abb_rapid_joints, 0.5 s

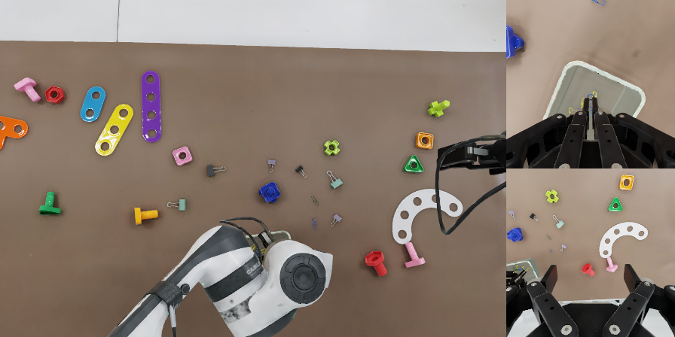R joints 4 -2 0 -96 0 93 10, 539 -356 346, -2 1 -100, -8 -100 -1, 88. L joints -42 17 -15 -114 7 128 -1, 369 -59 63, 0 3 -100, -83 -56 -2, 7. Camera 451 16 883, 15 -3 -99, 1 -100 3
T_ROB_R: MoveAbsJ [4.3,-2.2,-0.3,-95.7,0.3,92.7,9.9], vmax, fine, tool0;
T_ROB_R: g_MoveTo 87.5;
T_ROB_L: MoveAbsJ [-41.8,16.6,-15.1,-113.5,6.6,127.8,-0.9], vmax, fine, tool0;
T_ROB_L: g_MoveTo 6.5;

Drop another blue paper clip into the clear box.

T_ROB_R: g_MoveTo 87.6;
T_ROB_L: MoveAbsJ [-40.8,15.0,-15.5,-118.1,4.8,132.1,0.7], vmax, fine, tool0;
T_ROB_L: g_MoveTo 0.0;
